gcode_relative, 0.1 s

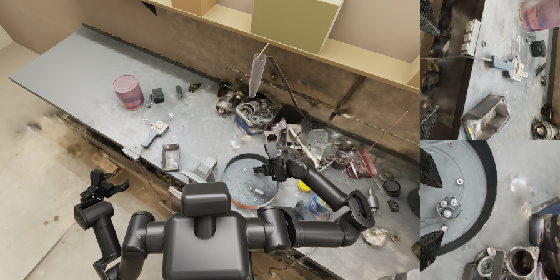R 394 -304 133, 49 9 -87, 17 -98 0, 63. L 375 447 145, 76 -29 -58, -35 -94 1, 95. Camera -146 -30 1287, 53 0 -85, -3 -100 -3

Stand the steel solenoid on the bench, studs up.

T1 G91 G1 X7.5 Y0.9 Z-12.8 A0.0 B0.2 C0.0 S63.1
